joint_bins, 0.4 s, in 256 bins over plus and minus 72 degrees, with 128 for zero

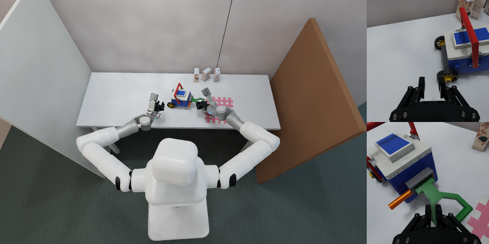R joints 87 59 -110 -94 94 11 -4, 577 -157 79, 67 49 -56, 54 -84 -8, 8. L joints -81 50 99 -111 -97 6 42, 553 99 130, 85 -28 -44, -31 -95 0, 23. Camera -180 -25 1245, 46 -2 -89, -3 -100 1

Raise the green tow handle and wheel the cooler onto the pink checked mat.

128 128 128 128 128 128 128 0 129 133 126 128 130 130 123 83
